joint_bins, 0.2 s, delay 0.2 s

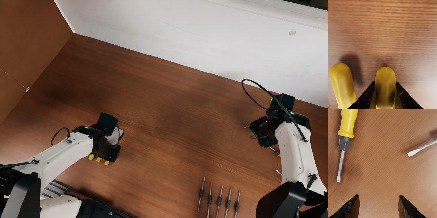R joints -2 133 111 -60 8 45, 485 -283 69, 15 -15 -98, -73 -69 -1, 39. L joints 4 88 38 -41 -1 3, 211 260 16, -1 0 -100, 0 -100 0, 17. Camera 164 3 771, 38 15 -91, 36 -93 0

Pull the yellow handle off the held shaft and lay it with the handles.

128 133 137 125 128 129 107 128 129 128 128 128 129 0
